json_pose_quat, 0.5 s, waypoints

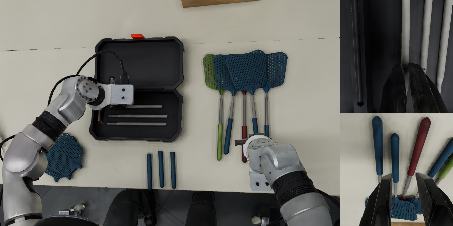R 254 -262 62, 28 1 -96, -7 100 -1, 26. L 360 79 32, -1 -33 -94, -100 1 1, 7. Camera 145 -201 864, 22 17 -96, 2 -98 -17
{"right": {"position": [0.254, -0.262, 0.062], "rotation": [0.140, -0.033, 0.990, 0.000], "gripper": 0.026}, "left": {"position": [0.360, 0.079, 0.032], "rotation": [0.122, 0.696, -0.699, 0.113], "gripper": 0.007}}

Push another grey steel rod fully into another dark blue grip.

{"right": {"position": [0.195, -0.104, 0.075], "rotation": [0.130, -0.035, 0.991, 0.007]}, "left": {"position": [0.382, 0.134, 0.161], "rotation": [0.000, 0.619, -0.740, 0.265], "gripper": 0.000}}
